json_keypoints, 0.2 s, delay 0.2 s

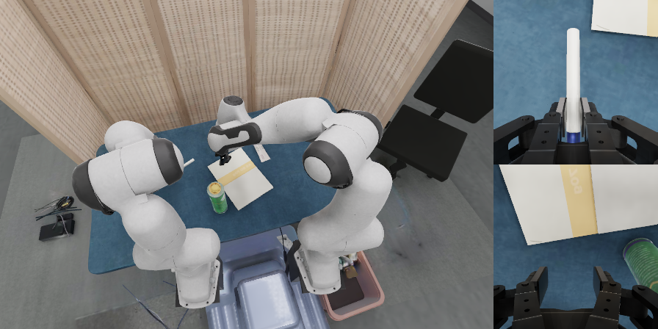R 415 123 185, -9 25 -96, -95 -33 0, 44. L 430 334 107, 24 -34 -91, -82 -57 0, 13. Camera -186 43 1126, 51 -3 -86, -9 -100 -2
{"right": {"points": [425.8, 92.7, 300.8, 445.7, 132.9, 185.0, 385.2, 112.1, 185.0]}, "left": {"points": [401.9, 375.1, 215.8, 416.7, 324.9, 106.6, 443.7, 343.4, 106.7]}}

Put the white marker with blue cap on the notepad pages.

{"right": {"points": [425.9, 92.9, 301.0, 445.8, 133.2, 185.2, 385.3, 112.3, 185.2]}, "left": {"points": [388.7, 322.0, 225.3, 403.0, 273.0, 116.3, 420.7, 282.3, 116.2]}}
